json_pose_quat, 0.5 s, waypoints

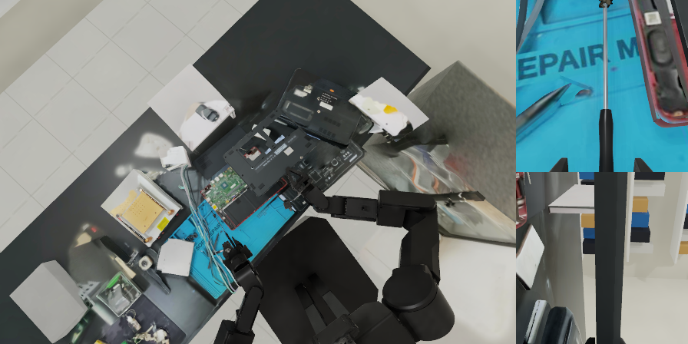R 451 -194 119, 99 12 -9, 9 2 100, 9. L 361 143 26, 72 -1 -69, -3 -100 -1, 31. Camera 404 -21 1194, 10 -7 -99, -58 -81 0
{"right": {"position": [0.451, -0.194, 0.119], "rotation": [0.448, 0.488, 0.555, 0.504], "gripper": 0.009}, "left": {"position": [0.361, 0.143, 0.026], "rotation": [0.001, 0.920, -0.015, 0.391], "gripper": 0.031}}

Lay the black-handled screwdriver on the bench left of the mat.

{"right": {"position": [0.482, -0.265, 0.122], "rotation": [0.440, 0.476, 0.558, 0.518], "gripper": 0.000}, "left": {"position": [0.360, 0.142, 0.015], "rotation": [0.007, 0.923, -0.014, 0.384], "gripper": 0.000}}
